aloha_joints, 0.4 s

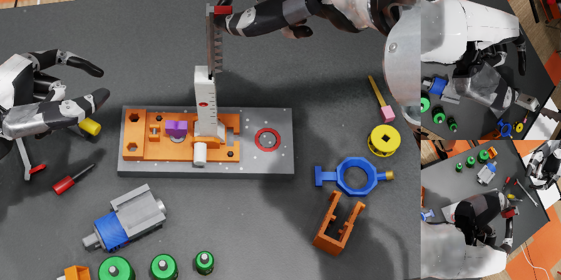R joints -74 -28 12 9 -23 73 67, 407 -14 309, -2 87 -50, 94 -16 -31, 11, tips 10 90 181, 0 117 180, -11 82 116, -28 85 117, -46 87 119. L joints -40 34 13 5 -4 52 -51, 391 105 241, 12 -98 -18, -93 -18 33, 25, tips 6 -82 183, -4 -124 180, -16 -83 118, -33 -83 117, -51 -87 118. Camera 94 36 769, 39 -5 -92, -14 -99 0
[-0.703, 0.594, 0.221, 0.079, -0.073, 0.904, -0.896, 0.25, 0.006, -0.082, 0.183, -0.004, -0.124, 0.180, -0.016, -0.083, 0.118, -0.033, -0.083, 0.117, -0.051, -0.087, 0.118, -1.283, -0.489, 0.213, 0.162, -0.407, 1.266, 1.176, 0.11, 0.010, 0.090, 0.181, 0.000, 0.117, 0.180, -0.011, 0.082, 0.116, -0.028, 0.085, 0.117, -0.046, 0.087, 0.119]

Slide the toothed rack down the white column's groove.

[-0.703, 0.594, 0.221, 0.079, -0.073, 0.904, -0.896, 0.31, 0.006, -0.083, 0.183, -0.004, -0.124, 0.180, -0.016, -0.083, 0.118, -0.033, -0.083, 0.117, -0.051, -0.087, 0.118, -1.236, -0.473, 0.205, 0.113, -0.416, 1.248, 1.144, 0.00, 0.010, 0.090, 0.181, 0.000, 0.117, 0.180, -0.011, 0.082, 0.116, -0.028, 0.085, 0.117, -0.046, 0.087, 0.119]
